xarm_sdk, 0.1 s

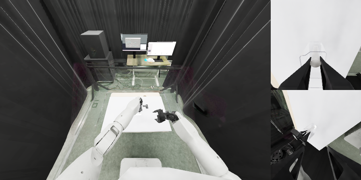R 491 -125 206, 38 52 -77, -80 -22 -55, 68. L 609 22 86, 0 -6 -100, -100 -3 0, 24. Base. Camera 158 60 934, 69 1 -73, 1 -100 -1
right.set_servo_cartesian([491.2, -124.6, 206.3, -144.3, 19.5, -61.0])
right.set_gripper_position(645)
left.set_servo_cartesian([609.2, 22.1, 85.9, -179.9, -3.3, -88.1])
left.set_gripper_position(226)
base.move(0.0, 0.0, 0.0)

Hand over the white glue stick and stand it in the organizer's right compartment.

right.set_servo_cartesian([491.3, -124.5, 206.3, -144.2, 19.5, -61.0])
right.set_gripper_position(663)
left.set_servo_cartesian([608.7, 20.2, 79.7, -179.8, -3.3, -88.1])
left.set_gripper_position(177)
